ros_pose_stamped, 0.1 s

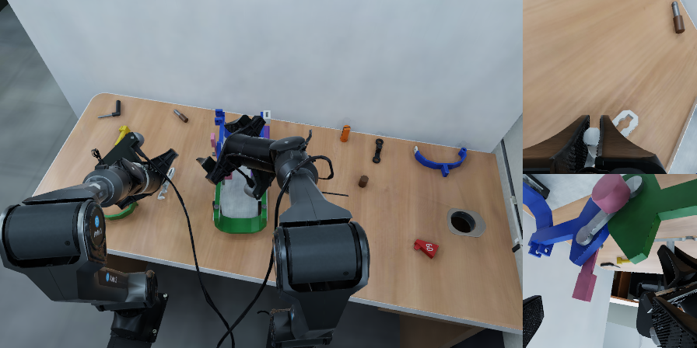R 313 70 163, 43 72 -55, -90 40 -18, 90. L 279 212 51, 58 6 -81, 68 -58 44, 11. Camera -178 -117 807, 56 11 -82, 20 -98 1
right_pose: {position: {x: 0.3126, y: 0.0698, z: 0.1634}, orientation: {x: -0.514, y: 0.714, z: 0.190, w: 0.436}}
right_gripper: {position: 0.0902}
left_pose: {position: {x: 0.2792, y: 0.2122, z: 0.0509}, orientation: {x: 0.843, y: 0.444, z: 0.284, w: 0.111}}
left_gripper: {position: 0.0107}

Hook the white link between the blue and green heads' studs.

right_gripper: {position: 0.0907}
left_pose: {position: {x: 0.2563, y: 0.2021, z: 0.0516}, orientation: {x: 0.825, y: 0.491, z: 0.237, w: 0.150}}
left_gripper: {position: 0.0000}
